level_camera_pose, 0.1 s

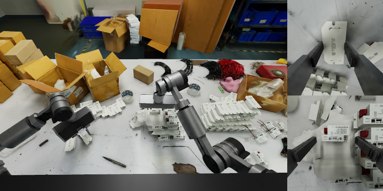R 63 607 445, 2 92 38, 100 0 -4, 76. L -309 683 320, 1 100 0, -69 1 -73, 37. Base. Head 0 48. Camera 716, 0 74 67, 100 0 0
R516652361502592538600500496076 L423671330501600500431501427037 B500500500 E500500

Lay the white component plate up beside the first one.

R516653362502592538600500496075 L423672330501600501431501427000
